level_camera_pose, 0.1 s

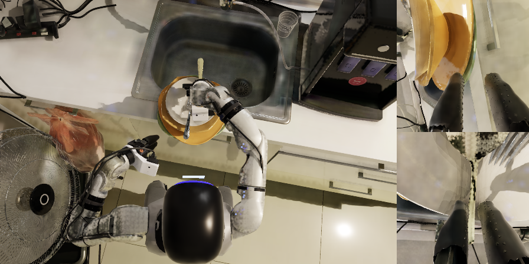R 13 858 450, 0 83 56, -100 1 0, 8. L -130 895 279, 60 55 58, -28 83 -49, 22. Camera 950, 1 94 33, 100 -1 0
R503715363500583556400501500008 L468724320560555558472583451022

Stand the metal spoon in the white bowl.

R504715363501583556400501500006 L468724320560555558472583451023
